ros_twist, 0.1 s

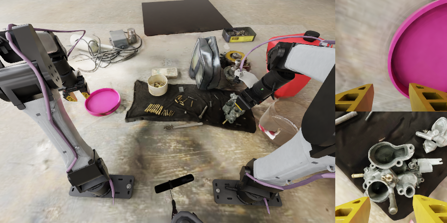R 297 -265 101, 23 18 -96, 63 -78 0, 41. L 330 408 69, -1 0 -100, 42 -91 0, 36. Camera -107 5 553, 61 4 -79, 5 -100 -1

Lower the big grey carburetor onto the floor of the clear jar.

right_twist: {linear: {x: -0.004, y: 0.000, z: -0.013}, angular: {x: 0.00, y: 0.00, z: 0.00}}
right_gripper: {position: 0.040}
left_twist: {linear: {x: 0.000, y: 0.000, z: 0.000}, angular: {x: 0.00, y: 0.00, z: 0.00}}
left_gripper: {position: 0.035}
